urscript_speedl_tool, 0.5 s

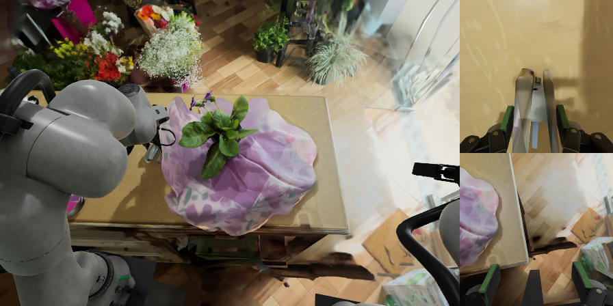R 478 566 259, 10 87 48, 98 -1 -18, 85. L -298 938 535, -1 100 -1, 98 0 -18, 51. Camera 976, 0 88 48, 100 0 0

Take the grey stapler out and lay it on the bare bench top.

speedl(in_tool([0.000, 0.000, 0.000, 0.00, 0.00, 0.00]), a=5) # right
rq_move(1) # right
speedl(in_tool([-0.001, -0.004, -0.002, 0.00, 0.00, 0.00]), a=5) # left
rq_move(222) # left
